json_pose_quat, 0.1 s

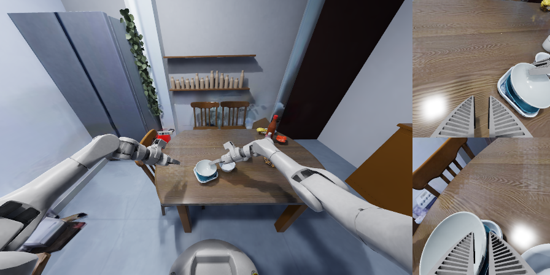R 639 -7 68, 25 74 -62, 62 -62 -49, 23. L 581 223 140, 50 -38 -78, -35 -91 22, 24. Base. Camera 51 27 689, 83 0 -56, -1 -100 -2
{"right": {"position": [0.639, -0.007, 0.068], "rotation": [0.356, -0.863, -0.255, -0.252], "gripper": 0.023}, "left": {"position": [0.581, 0.223, 0.140], "rotation": [0.162, 0.933, -0.139, 0.290], "gripper": 0.024}, "base": [0.000, 0.000, 0.000]}

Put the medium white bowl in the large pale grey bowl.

{"right": {"position": [0.640, -0.009, 0.071], "rotation": [0.355, -0.862, -0.258, -0.254], "gripper": 0.024}, "left": {"rotation": [0.162, 0.933, -0.139, 0.291]}}
